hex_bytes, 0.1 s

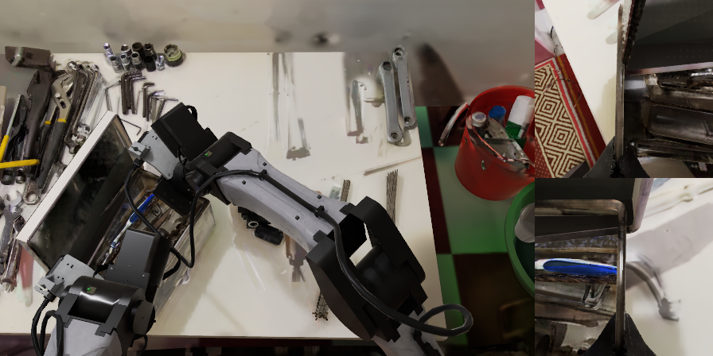R -190 789 392, -52 82 22, 47 6 88, 2. L -276 765 181, -52 82 24, 47 4 88, 2. Camera 855, -2 89 46, 100 3 0

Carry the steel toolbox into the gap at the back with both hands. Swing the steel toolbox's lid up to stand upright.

7F47F67F68117DF806FFF80D7FF7F38027F67FAFFF
